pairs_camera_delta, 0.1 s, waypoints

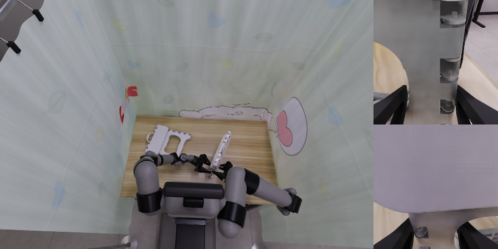R 175 277 1248, -89 -22 41, 43 -71 56, 41. L 152 284 1279, 88 48 -2, -41 74 -53, 45. Camera 1350, 1 -49 -87

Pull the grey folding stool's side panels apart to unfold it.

R: position x=+5 y=+1 z=+0 rotation rx=+0.0 ry=+0.5 rz=+0.4 grip=-7 | L: position x=-3 y=-1 z=+1 grip=-7
